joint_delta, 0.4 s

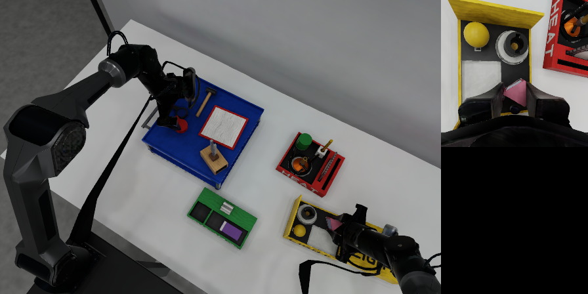R joints -4 126 -68 43 32 46, 417 -208 56, 23 38 -90, 95 11 29, 29. L joints 7 126 -100 -14 64 76, 458 313 138, 12 -23 -97, 89 47 0, 97. Camera 167 1 835, 34 20 -92, 52 -86 0

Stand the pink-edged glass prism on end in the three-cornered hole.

R496501512508501484471 L500500500500500500501
